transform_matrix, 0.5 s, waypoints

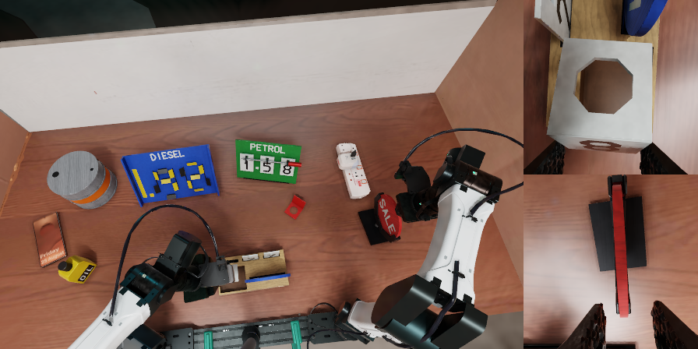R 245 -422 194, 16 1 -99, 5 -100 0, 30. L 153 83 91, 6 -43 -90, -100 -9 -3, 43. Camera 49 -50 878, 45 -3 -89, -10 -99 -2
right matrix: 0.986 0.049 0.160 0.245 0.048 -0.999 0.006 -0.422 0.160 0.002 -0.987 0.194; gripper: 0.030
left matrix: 0.070 -0.996 0.062 0.153 -0.900 -0.090 -0.426 0.083 0.430 -0.026 -0.902 0.091; gripper: 0.043

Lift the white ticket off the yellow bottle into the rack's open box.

right matrix: 0.985 0.047 0.168 0.245 0.046 -0.999 0.008 -0.422 0.168 0.000 -0.986 0.194
left matrix: 0.029 -0.999 0.018 0.147 -0.900 -0.034 -0.434 0.073 0.434 -0.004 -0.901 0.076; gripper: 0.032
